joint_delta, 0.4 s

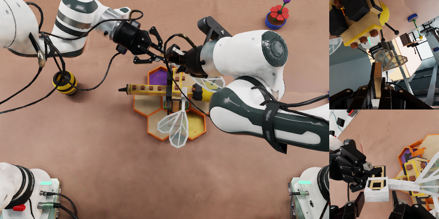R joints 8 -17 53 -138 33 167 57, 323 1 342, 37 52 -77, -24 -75 -62, 52. L joints -37 16 7 -117 -82 98 -25, 368 24 308, -46 -87 -21, 78 -50 37, 16. Camera -89 19 1042, 36 1 -93, 0 -100 -2

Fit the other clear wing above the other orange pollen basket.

R448420557486473509575501 L489407492385431569385484
